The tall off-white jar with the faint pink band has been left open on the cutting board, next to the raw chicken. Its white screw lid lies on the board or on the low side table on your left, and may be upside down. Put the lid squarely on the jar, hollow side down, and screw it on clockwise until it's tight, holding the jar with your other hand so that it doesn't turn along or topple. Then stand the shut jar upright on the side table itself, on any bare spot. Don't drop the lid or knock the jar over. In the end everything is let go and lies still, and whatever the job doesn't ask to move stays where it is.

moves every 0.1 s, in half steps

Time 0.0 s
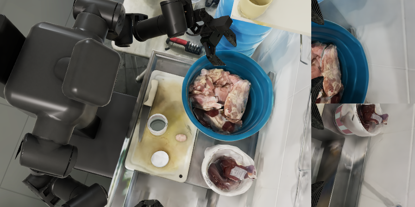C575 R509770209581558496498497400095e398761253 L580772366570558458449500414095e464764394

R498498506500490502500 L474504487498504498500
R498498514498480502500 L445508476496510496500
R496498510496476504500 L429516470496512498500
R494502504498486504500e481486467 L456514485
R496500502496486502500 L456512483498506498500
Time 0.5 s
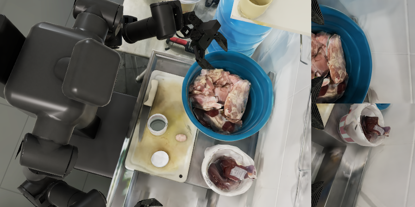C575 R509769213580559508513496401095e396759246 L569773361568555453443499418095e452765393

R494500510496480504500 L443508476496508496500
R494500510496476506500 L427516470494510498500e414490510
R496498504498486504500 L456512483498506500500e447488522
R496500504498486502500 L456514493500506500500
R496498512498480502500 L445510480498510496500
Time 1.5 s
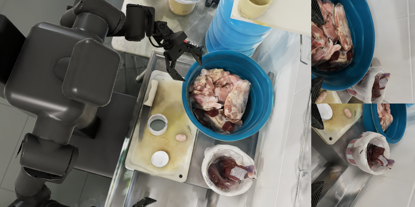C575 R507768220569564534549494413095e392751230 L540778347563548438430498428095e417754397

R498500504498486504500 L454514483498508500500e457462529
R498496512498480504500 L443508474496510496500e447446540
R498494514496476502500 L425522474498512500500
R500498508498486502500 L452518483498506502500
R500498506498486502500 L454516483498506502500e473454535
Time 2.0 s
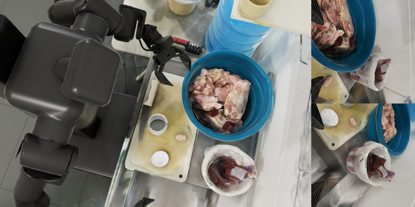C575 R506767222561566543562494422095e394748224 L529779342559544433426498433095e406744402

R498496514498478502500 L443512476498510498500e469440547
R498496514496474504500 L423522472498514498500
R498498514496474504500 L425522470496512498500
R498496512498474504500 L425524470496510500500e481440539
R498496512498476504500 L429520470496510500500e493444548
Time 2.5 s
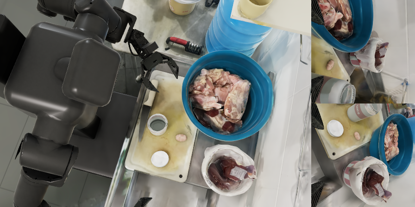C575 R505767226548569555578496438095e397744216 L513782334555539426420500441095e400731410

R500496512496476502500 L427524466498512502500
R498496516496472502500 L431526464496512500500
R498496514498476504500e515460456 L443522468496510498500
R498494514496474504500e517452450 L451530465498508500500e513492522
R494498512494468504500 L455534455498508498500e519506519
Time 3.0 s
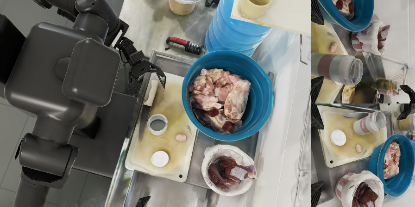C575 R504766231532571563591496458095e402736207 L499788326549536421415500448095e399726414

R498498510496478504500 L463528463498508500500
R500496510496478504500e523460465 L481532463496506500500
R496496516496470502500e529450459 L489542454498506498500
R498498506496478502500 L493534462
R498500510496476502500 L499510480e516516504
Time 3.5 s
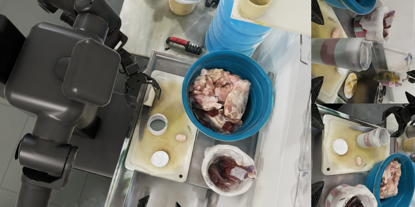C575 R503765234518573566597498477095e407729200 L494796317545535418412500452095e402731413

R497498518496468502500 L502500496e512504512
R499498520494464500500e547454469
R503498518494464498500e547456473
R498502512492464498500
R501500518494464496500
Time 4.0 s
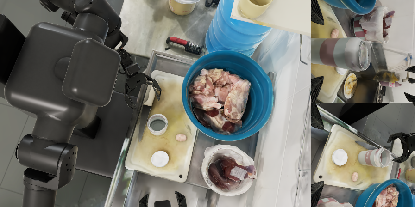C575 R501766239494576564599498512095e419723195 L494796316545535418412500452095e404732415

R503500522494464494500e552500499
R505500524494462494500e552496499
R501502518494462496500
R505502520496464494500
R505502524496464494500e550494503
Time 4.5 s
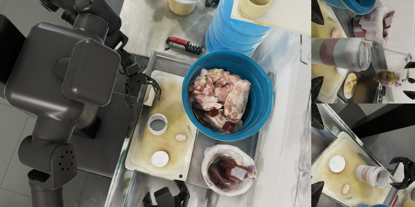C575 R500768245476580556590496544095e431725197 L494796316545535418412500452095e404732415

R503502526496464494500e550470495
R501502518494464494500
R500502516492464494500
R501502520494462494500e556462498 Le508502508
R503500520494462494500e558458500 Le508502508
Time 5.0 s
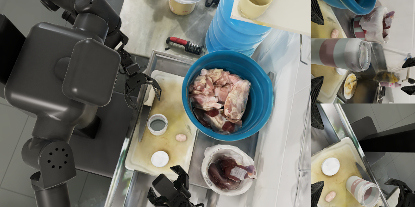C575 R499769251463583542570495571095e443718196 L494796316545535418412500452095e404732415

R504500516492462494500
R503500520494462494500
R501502522494462496500
R501504520494464496500
R503504520494462494500
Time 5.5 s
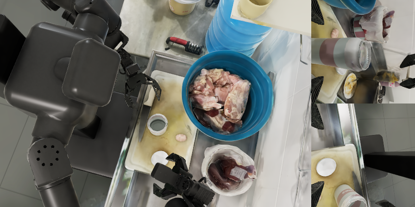C575 R498771255455586524542497590095e456711199 L494796316545535418412500452095e404732416

R503504520494462494500
R503506518496462494500
R502510516498464492500
R504514516498464490500
R504518516500464490500e537486523
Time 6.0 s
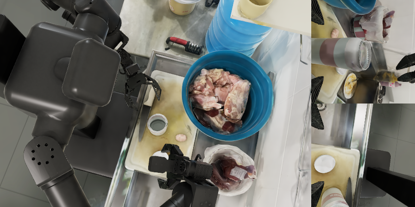C575 R498774260456590507510497599095e467708205 L494796316545535418412500452095e404732416

R504520514502464490500
R506522510502464488500
R504526512502464488500
R502528514504464490500e527490521
R502528514504464490500e529484521
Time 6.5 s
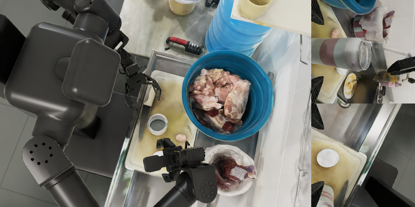C575 R499780263464593499481494598095e473708209 L494796316545535418412500452095e405732416

R508524506502464488500
R506524512504466488500
R502526514506466488500
R500528516506464490500e517500518
R501528518506464490500e519496517
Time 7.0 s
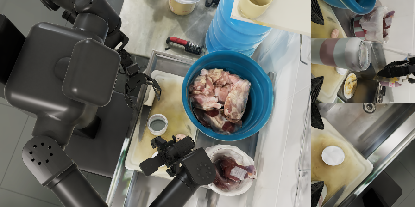C575 R500787265478597492448495585095e477709214 L494796316545535418412500452095e405732416

R506526510504464488500
R506528514506464488500
R501538518508466490500
R499544520510466490500e496536512
R497550518512468492500e498506502
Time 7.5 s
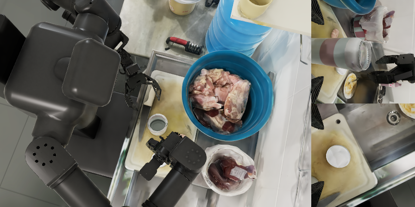C575 R501797268491599492424498565095e477715217 L494796316545535418412500452095e405732416

R500544514510472492500
R506532506506478492500
R502524504506484494500
R500524504506488496500
R496522504504490498500
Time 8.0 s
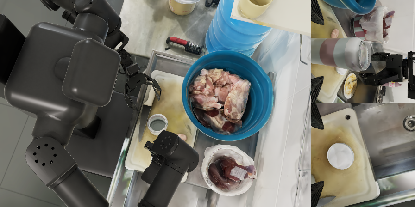C575 R503805269498600497414500551095e476715216 L494796316545535418412500452095e405732416

R496518502504492498500e496494492
R496514502504492498500e498484490
R500510496500494498500
R502510496500496498500
R502510500502496498500
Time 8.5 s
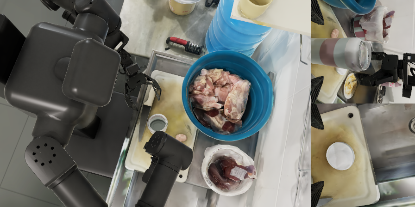C575 R503808270499600499412500547095e475714214 L494796316545535418412500452095e405732416

R496512500502494500500e506470494
R496510500e510462496
R504502490
R506498498
hold
